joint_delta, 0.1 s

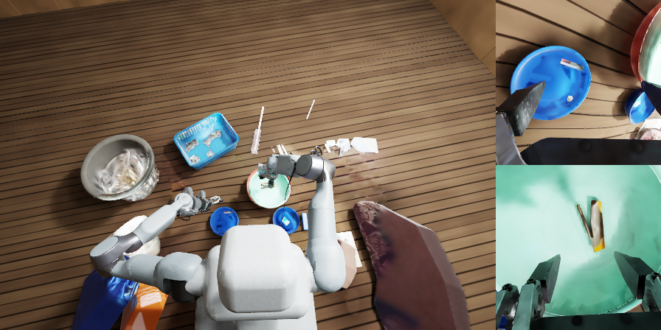R joints 27 83 -125 65 84 -23 -25, 503 -131 137, -1 1 -100, 98 -20 -1, 63. L joints 35 -22 35 -104 -137 24 -33, 359 201 194, 17 -43 -89, 38 -80 46, 101. Camera 30 13 1517, 40 0 -92, -3 -100 -1

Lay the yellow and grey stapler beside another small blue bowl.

R456509525437423508460501 L502526492508489510522501
